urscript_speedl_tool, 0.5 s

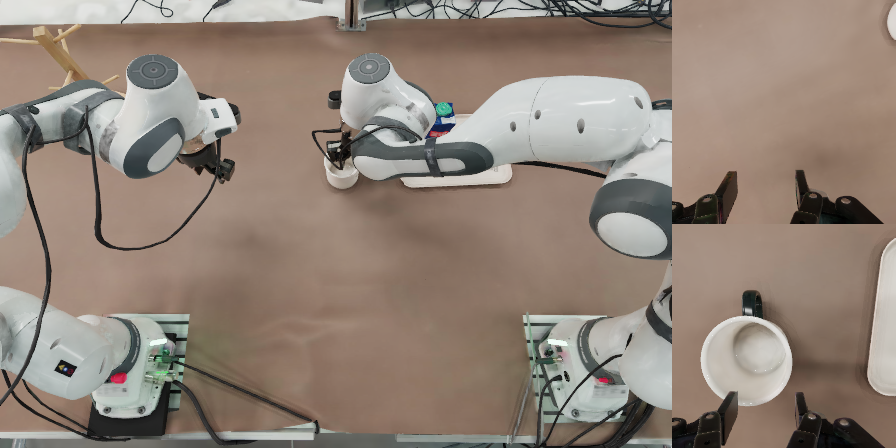R 33 922 475, -5 100 0, 99 5 11, 50. L -289 831 401, -7 100 2, 94 7 -34, 50. Camera 1052, -1 95 32, 100 1 0

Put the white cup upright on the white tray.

speedl(in_tool([0.039, 0.033, 0.032, -0.01, 0.00, 0.02]), a=5) # right
rq_move(107) # right
speedl(in_tool([0.002, 0.001, 0.002, 0.00, 0.00, 0.00]), a=5) # left
rq_move(106) # left
